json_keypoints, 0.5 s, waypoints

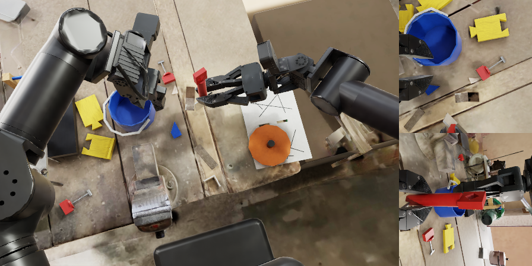R 497 -68 97, 13 93 -33, 98 -18 -12, 21. L 505 64 104, 0 -1 -100, -44 -90 1, 31. Camera 206 16 890, 24 -6 -97, -26 -97 0
{"right": {"points": [480.9, -180.1, 136.3, 476.9, -64.2, 99.4, 517.1, -71.7, 94.5]}, "left": {"points": [505.6, 65.9, 223.7, 494.4, 41.4, 104.1, 516.6, 87.1, 103.4]}}

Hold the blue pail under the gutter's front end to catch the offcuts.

{"right": {"points": [481.4, -179.6, 137.1, 487.9, -65.6, 98.8, 507.4, -69.3, 96.4]}, "left": {"points": [507.6, 66.7, 211.7, 496.9, 43.2, 91.9, 518.9, 88.2, 91.6]}}
